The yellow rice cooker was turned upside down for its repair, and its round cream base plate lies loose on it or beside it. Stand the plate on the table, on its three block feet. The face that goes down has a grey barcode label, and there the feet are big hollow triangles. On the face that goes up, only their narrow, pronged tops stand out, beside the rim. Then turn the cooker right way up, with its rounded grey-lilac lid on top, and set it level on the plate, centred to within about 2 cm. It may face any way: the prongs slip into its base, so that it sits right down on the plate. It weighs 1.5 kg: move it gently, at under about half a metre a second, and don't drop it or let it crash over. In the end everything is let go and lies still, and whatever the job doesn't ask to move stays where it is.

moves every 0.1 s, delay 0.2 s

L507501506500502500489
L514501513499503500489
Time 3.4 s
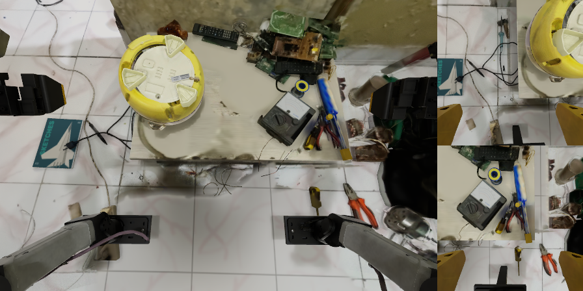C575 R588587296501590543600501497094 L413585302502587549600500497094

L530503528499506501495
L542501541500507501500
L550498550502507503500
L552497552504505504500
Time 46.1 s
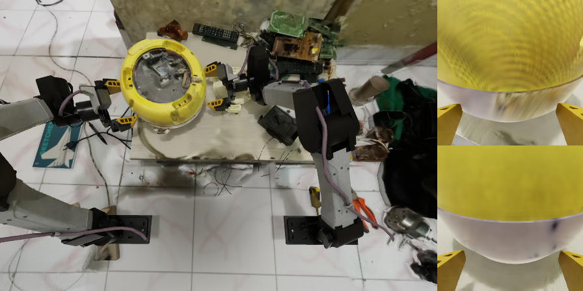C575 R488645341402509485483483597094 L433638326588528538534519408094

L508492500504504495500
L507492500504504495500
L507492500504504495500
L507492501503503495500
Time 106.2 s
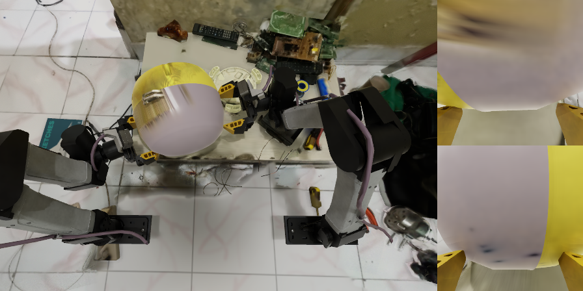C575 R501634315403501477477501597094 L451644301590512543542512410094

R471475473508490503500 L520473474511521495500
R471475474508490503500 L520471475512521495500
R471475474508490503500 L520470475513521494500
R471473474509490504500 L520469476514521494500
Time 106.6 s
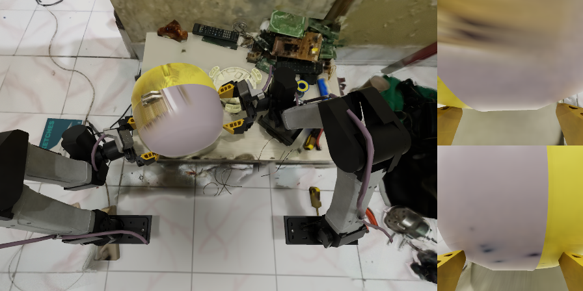C575 R501634315403501477477503597094 L451645301589513543542509410094

R471473474509490504500 L520471475512522494500
R470475473507490503500 L520477473507522494500
R470477473506490503500 L520477472507522494500
R471476473507490503500 L520475474509522494500
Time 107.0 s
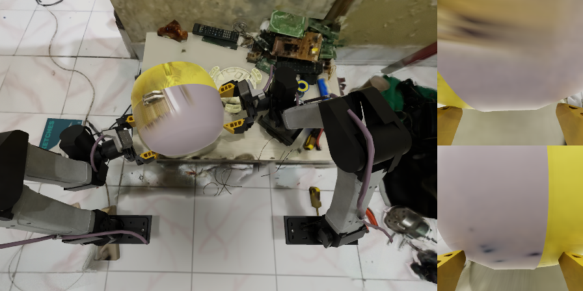C575 R501634315403501477477500597094 L450644302589512543542513410094

R471477474506490503500 L520474474510521494500
R471478474506490502500 L520473474510522494500
R471479474505490502500 L520474474509522494500
R471478474506490503500 L520475473509521494500
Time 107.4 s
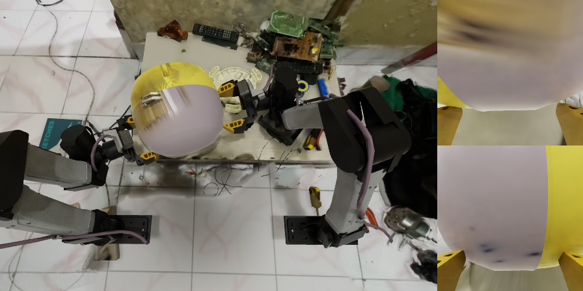C575 R501633315403501477477500597094 L450644302589512543542514410094

R471476474508490503500 L520473475511521495500
R471478474506490502500 L520475474509522494500
R471479474506490502500 L520475473509522494500
R471475474510490504500 L520472475512521495500
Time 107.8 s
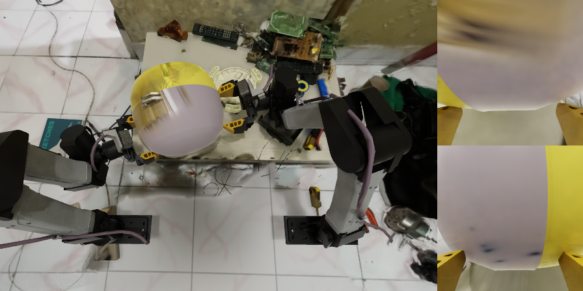C575 R501634315403501477477503597094 L451645301589512543542511410094

R471474474509490504500 L520473475512521495500
R471474474509490504500 L520473475511521495500
R471476474508490503500 L520473475511521494500
R471477474507490503500 L520472475511522494500
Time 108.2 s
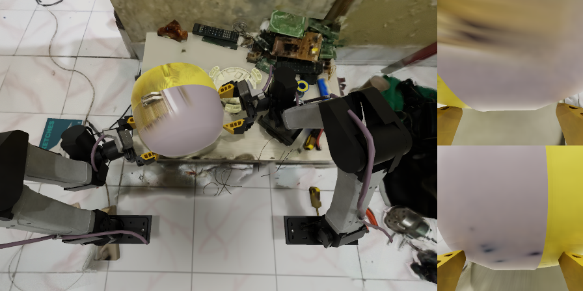C575 R501633315403501477477501597094 L451645301589513543542512410094

R471477474507490503500 L520473474510522494500
R471476474507490503500 L520475474509522494500
R471477474507490503500 L520472475511522494500
R471477474507490503500 L520472475511522494500
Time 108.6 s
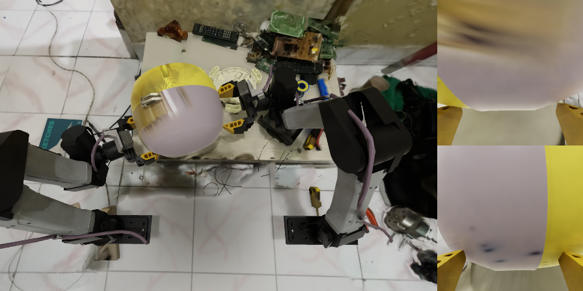C575 R501633315403501477477501597094 L451645301589513543542512410094

R472477474507490503500 L520472475511522494500
R471478472507490503500 L520472473511522494500
R471478470506490503500 L520473471510522494500
R472479466506490503500 L520474467510522494500
R472481462505490502500 L520475463509521493500
R472482460504490502500 L520475460510521493500
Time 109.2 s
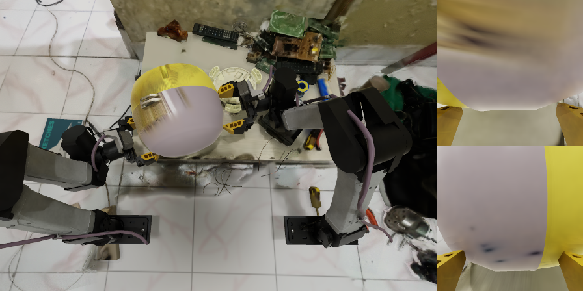C575 R501633314403500478478501597094 L451646301589513543542511410094

R471481459505490502500 L519476460510521493500
R470483462505490502500 L518479463510521493500
R469483465506490503500 L518480466511521493500
R469486469506490503500 L518482471512521492500
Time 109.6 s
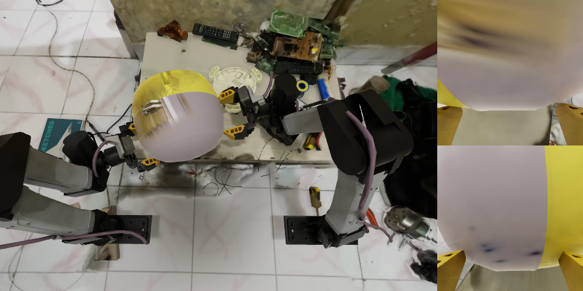C575 R501635310403501477477504597094 L451647296589514543542508410094

R470490472505490502500 L518486473510521492500
R471496474502490501500 L518489473506522492500
R471498476502490501500 L519487474506522492500
R474500478503491502500 L518484478509521492500
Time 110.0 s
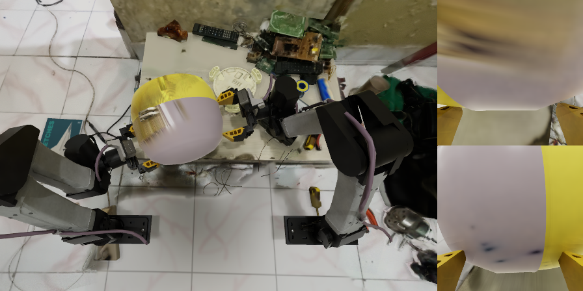C575 R500635309403501477477501597094 L451650296589514544542511410094

R476503482503491501500 L517484481509520492500
R479503484501492501500 L516485483507519493500
R481501486502492501500 L515485485506517494500
R485501488501493501500 L513485488507514495500
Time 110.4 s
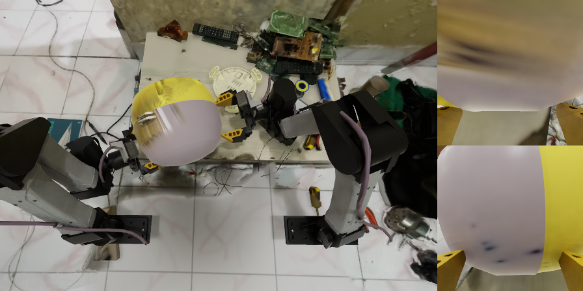C575 R500636309403500477477499597094 L451653296589514543542510410094

R489502491500494500500 L510487490506511496500
R492503493500495500500 L508489491504508498500
R496503495500496500500 L505491493503506499500
R499503496500496500500 L502491494503504500500
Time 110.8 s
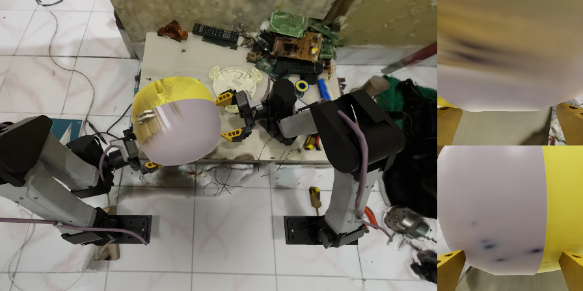C575 R500637310403500478478499597094 L451653296589514543542508410094

R503503499500497500500 L500492496504502501500
R506502500 L497491496505501501500
R509500501 L494489496505501501500
R508499501 L494487495505502501500
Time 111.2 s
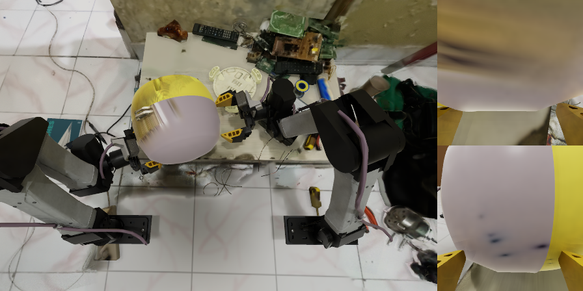C575 R500637310403501477477500597094 L451654296589517543542505410094

R508497502 L494485496508502501500
R505495503 L497485498510503500500
R503495502 L499487497509503499500
R502494503 L501488496507504499500
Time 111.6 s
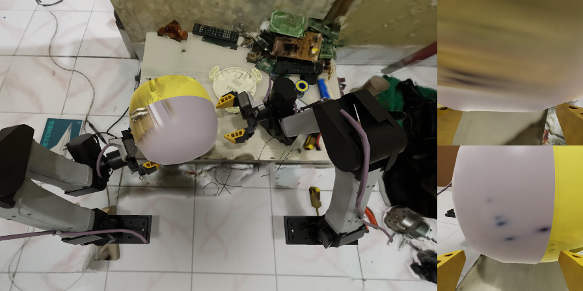C575 R502638309403501475475502597094 L449654296588519544544505410094

R502494503 L502489495506504498500
R501494503 L502489495505504498500
R501494503 L502489495505504498500
R501494503 L502491495504503498500
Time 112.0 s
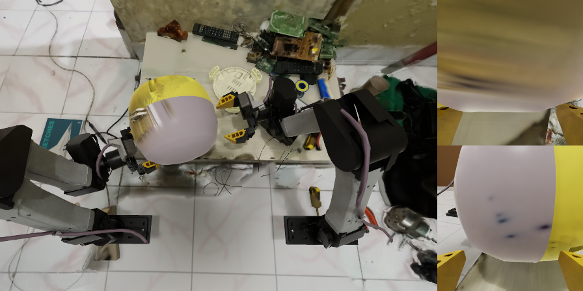C575 R502638309403501474474501597094 L449653296588518544544508410094

R501494503 L502493495503503498500
R500494503 L501497496
R499495502 L500500497
R498495501 L499502499
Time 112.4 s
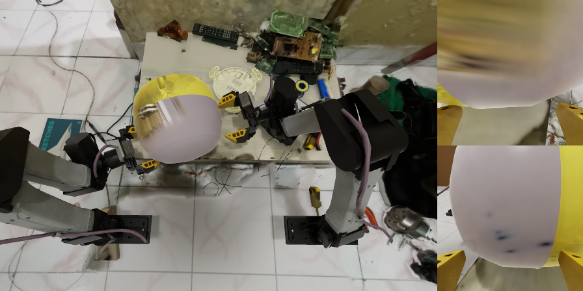C575 R503638310403500475475501597094 L449650295590514541540511409094

R498496499 L499503500
R499496499 L499503500
R499497499 L499503501
R499498499 L499503501
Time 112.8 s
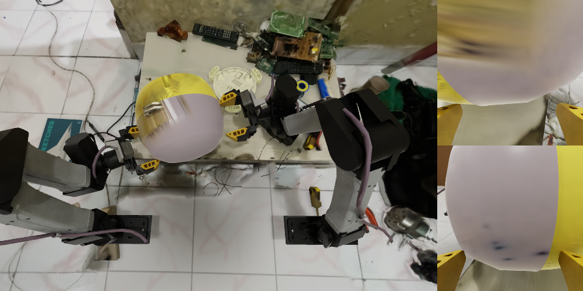C575 R503638310403500475475500597094 L449650295590514541540511409094

L499502501
L499502501
L499501501
hold
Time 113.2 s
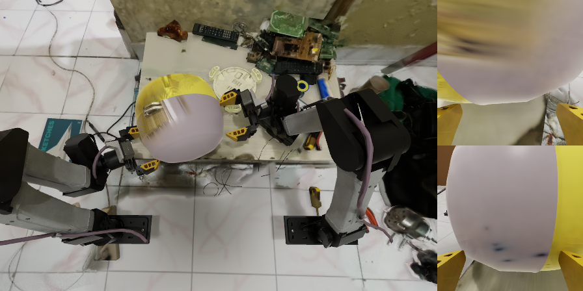C575 R503637310403500475475499597094 L449650295590515541540510409094

hold
hold
hold
R501499500503501501500 L499499500503500501500
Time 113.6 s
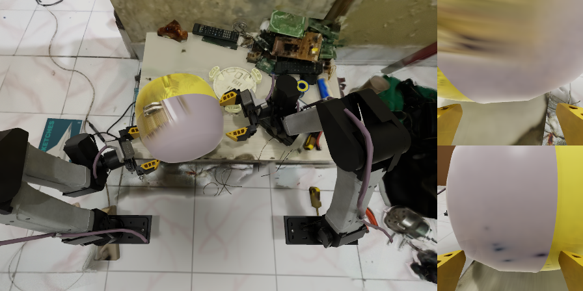C575 R503637310403500475475499597094 L449651295590515542541510409094

R502500501506501502500 L497498500506500502500
R506500503516502504500 L494495500515500505500
R510502504522503506500 L492491500523500508500
R509502505533503508500 L492486499532502512500
R506503504539503509500 L493483498538504514500
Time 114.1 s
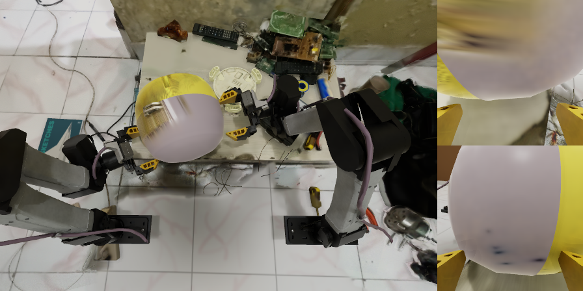C575 R503636311403500476476485596094 L447650295588514545542520412094

R504504504544503510500 L496480497544506516500
R502501504549503511500 L498480495545508516500
R501501505550504512500 L501480494544509517500
R501501506551504512500 L502479494545510518500
